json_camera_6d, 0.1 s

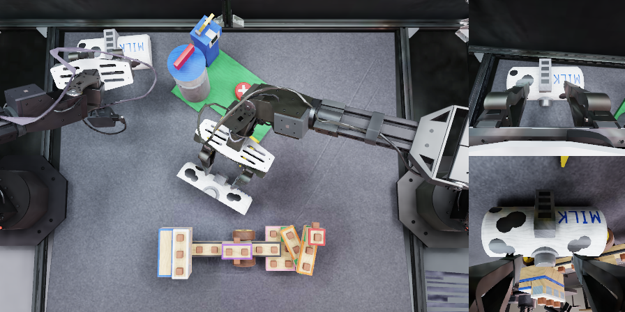R -28 45 737, -27 60 76, 87 49 -7, 53. L -282 -227 780, -6 -61 79, 100 -9 1, 53. Camera 844, 0 -12 -99
{"right": {"position": [-0.028, 0.045, 0.737], "rotation": [0.411, -0.638, 0.651, 0.871, 0.486, -0.073], "gripper": 0.053}, "left": {"position": [-0.282, -0.227, 0.780], "rotation": [-0.061, -0.788, -0.613, 0.996, -0.087, 0.013], "gripper": 0.053}}

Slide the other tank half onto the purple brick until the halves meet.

{"right": {"position": [-0.029, 0.044, 0.746], "rotation": [0.408, -0.639, 0.652, 0.871, 0.486, -0.070], "gripper": 0.054}, "left": {"position": [-0.283, -0.227, 0.795], "rotation": [-0.059, -0.789, -0.612, 0.996, -0.086, 0.015], "gripper": 0.054}}
